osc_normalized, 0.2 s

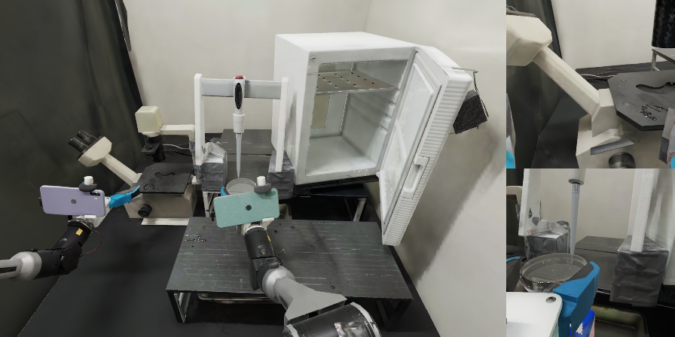R 448 -174 105, 99 12 -2, 12 -99 2, 92. L 535 247 68, 100 -5 -4, -5 -100 -8, 116. Camera -171 -187 599, 83 -3 -56, -4 -100 0

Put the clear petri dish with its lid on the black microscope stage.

[0.028, 0.181, -0.006, 0.007, -0.009, 0.052, -0.51, -0.036, 0.081, -0.009, 0.000, 0.000, 0.000, -1.00]
